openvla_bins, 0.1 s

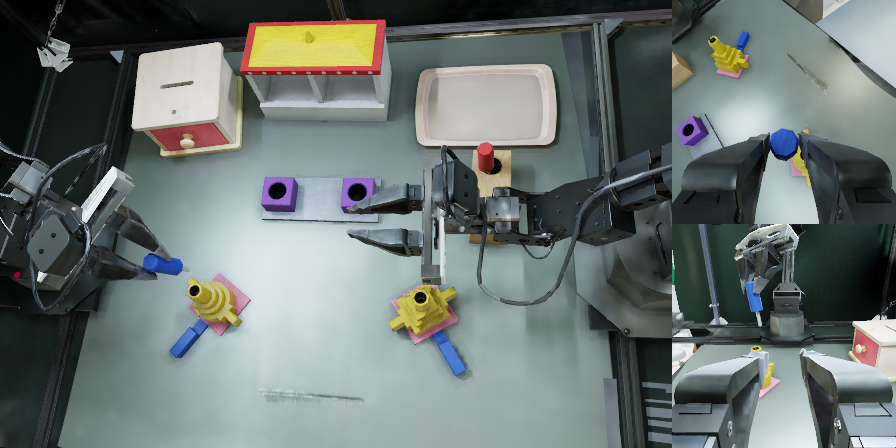R 24 -3 694, -98 0 19, 7 -93 35, 22. L -222 49 703, 71 52 47, -61 79 5, 23. Camera 854, -18 -34 -92

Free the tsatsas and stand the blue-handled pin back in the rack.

128 128 128 128 128 128 91 129 131 136 124 125 126 40
